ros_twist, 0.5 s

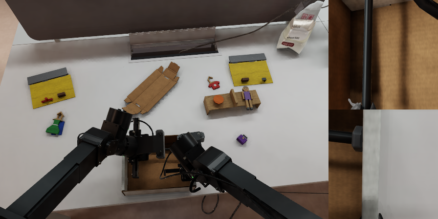R 349 -88 44, 28 0 -96, -1 -100 0, 8. L 419 29 50, 16 -58 -80, -97 6 -24, 6. Camera 155 7 756, 50 -3 -87, -8 -100 0

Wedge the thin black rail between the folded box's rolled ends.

right_twist: {linear: {x: 0.000, y: 0.001, z: -0.001}, angular: {x: -0.01, y: 0.00, z: 0.00}}
right_gripper: {position: 0.000}
left_twist: {linear: {x: 0.003, y: -0.003, z: 0.000}, angular: {x: 0.01, y: 0.00, z: 0.01}}
left_gripper: {position: 0.018}
